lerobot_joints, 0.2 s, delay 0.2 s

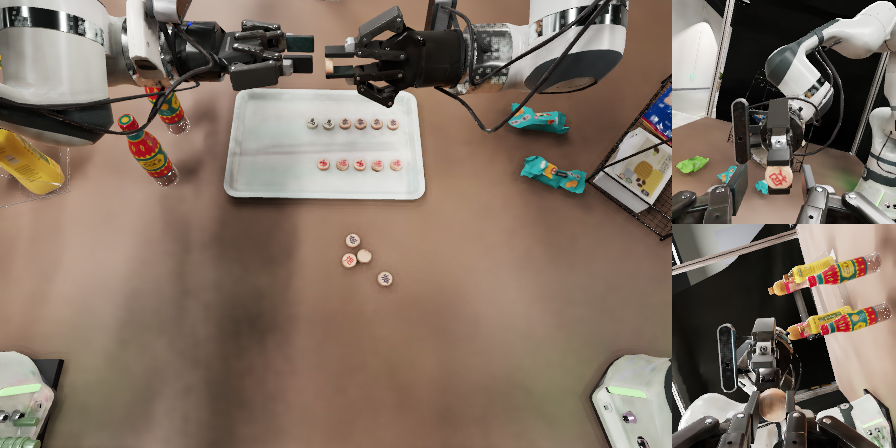R joints 10 14 24 -129 112 115 -44, 421 -7 303, -3 100 -2, -28 -3 -96, 24. L joints -20 11 -12 -133 -115 110 134, 426 33 313, 1 -100 -1, -97 -1 25, 49. Camera 0 0 700, 41 -2 -91, 0 -100 2
{"right_j1.pos": 10.4, "right_j2.pos": 14.5, "right_j3.pos": 23.7, "right_j4.pos": -128.8, "right_j5.pos": 112.2, "right_j6.pos": 115.1, "right_j7.pos": -43.5, "right_grip.pos": 27, "left_j1.pos": -19.9, "left_j2.pos": 10.8, "left_j3.pos": -11.6, "left_j4.pos": -132.6, "left_j5.pos": -115.2, "left_j6.pos": 110.4, "left_j7.pos": 133.7, "left_grip.pos": 56}

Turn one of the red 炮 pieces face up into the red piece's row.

{"right_j1.pos": 10.1, "right_j2.pos": 14.5, "right_j3.pos": 24.1, "right_j4.pos": -128.8, "right_j5.pos": 114.6, "right_j6.pos": 114.7, "right_j7.pos": -45.9, "right_grip.pos": 0, "left_j1.pos": -19.9, "left_j2.pos": 10.7, "left_j3.pos": -11.6, "left_j4.pos": -132.9, "left_j5.pos": -115.2, "left_j6.pos": 110.4, "left_j7.pos": 133.7, "left_grip.pos": 56}
